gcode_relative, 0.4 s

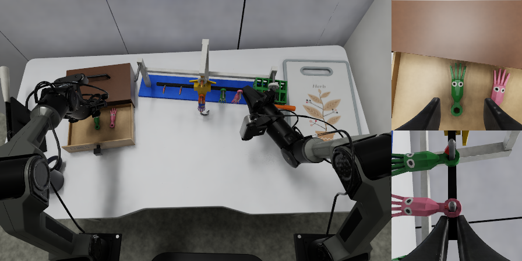R 418 -120 157, 83 55 -7, 14 -8 99, 8. L 396 359 86, 32 6 -94, 25 -97 3, 40. Camera 3 -5 844, 40 4 -92, 0 -100 -4

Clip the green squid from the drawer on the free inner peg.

T1 G91 G1 X0.0 Y0.0 Z0.0 A0.0 B0.0 C0.0 S0.0
T2 G91 G1 X-9.6 Y0.9 Z-13.4 A-0.1 B0.0 C0.0 S40.5
